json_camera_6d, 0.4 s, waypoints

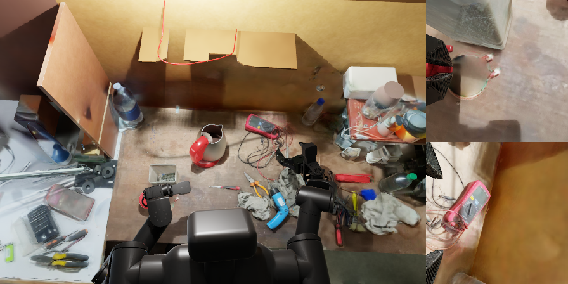R 323 10 1364, -26 -54 80, 95 -28 12, 95. L -230 257 1393, -9 29 95, 24 93 -26, 11. Camera 1462, 1 -35 -94
{"right": {"position": [0.323, 0.010, 1.364], "rotation": [-0.158, -0.797, -0.583, 0.953, -0.278, 0.122], "gripper": 0.095}, "left": {"position": [-0.230, 0.257, 1.393], "rotation": [0.966, -0.207, 0.158, 0.243, 0.934, -0.261], "gripper": 0.011}}

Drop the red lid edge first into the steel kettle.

{"right": {"position": [0.323, 0.010, 1.364], "rotation": [-0.158, -0.797, -0.583, 0.953, -0.278, 0.122], "gripper": 0.095}, "left": {"position": [-0.172, 0.266, 1.346], "rotation": [0.854, -0.514, -0.082, 0.498, 0.852, -0.160], "gripper": 0.000}}
